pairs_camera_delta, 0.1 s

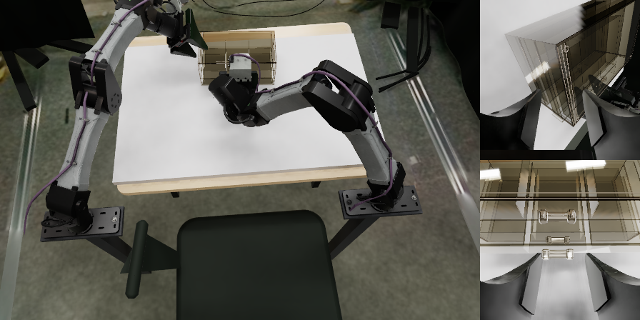R -1 -226 1095, 2 -69 72, 100 -1 -3, 56. L -129 -343 1096, 74 10 67, 67 -17 -72, 55. Camera 921, -1 -45 -89

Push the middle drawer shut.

R: position x=-8 y=-16 z=+2 rotation rx=-0.5 ry=-0.4 rz=-1.1 grip=-2 | L: position x=-6 y=+22 z=+20 rotation rx=-3.7 ry=-3.5 rz=+1.8 grip=-1
